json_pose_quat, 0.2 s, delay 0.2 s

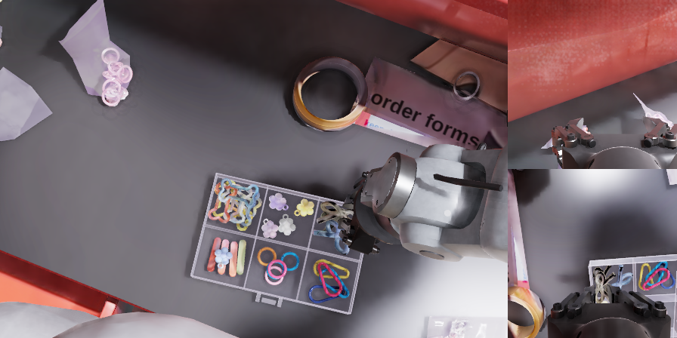R 302 -65 33, 5 21 -98, -100 -6 -7, 20. L 300 454 204, 75 -29 -59, -40 -92 -5, 89. Camera 118 -14 1052, 19 7 -98, 36 -93 0
{"right": {"position": [0.302, -0.065, 0.033], "rotation": [0.096, -0.727, 0.678, 0.052], "gripper": 0.020}, "left": {"position": [0.300, 0.454, 0.204], "rotation": [0.071, 0.872, -0.192, 0.445], "gripper": 0.089}}

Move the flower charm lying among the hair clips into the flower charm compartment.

{"right": {"position": [0.299, -0.063, 0.038], "gripper": 0.019}}
